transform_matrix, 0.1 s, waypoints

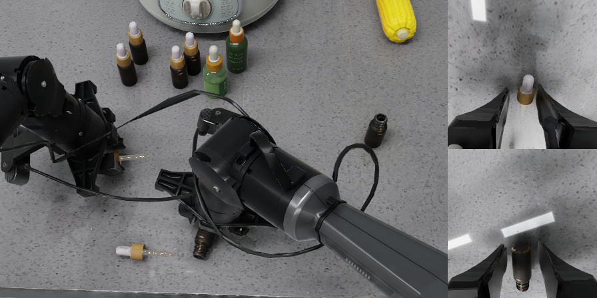R 314 22 20, 18 13 -98, -27 -95 -17, 35. L 395 158 21, 16 -25 -95, 98 13 13, 31. Camera 11 -15 690, 51 4 -86, 3 -100 -2
right matrix: 0.945 -0.273 0.181 0.314 -0.297 -0.947 0.125 0.022 0.137 -0.172 -0.975 0.020; gripper: 0.035
left matrix: -0.095 0.983 0.160 0.395 0.958 0.134 -0.253 0.158 -0.270 0.130 -0.954 0.021; gripper: 0.031

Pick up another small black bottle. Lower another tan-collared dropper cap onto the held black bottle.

right matrix: 0.944 -0.273 0.186 0.315 -0.300 -0.945 0.131 0.022 0.140 -0.180 -0.974 0.021
left matrix: -0.096 0.982 0.160 0.396 0.956 0.135 -0.259 0.155 -0.276 0.129 -0.952 0.019; gripper: 0.030
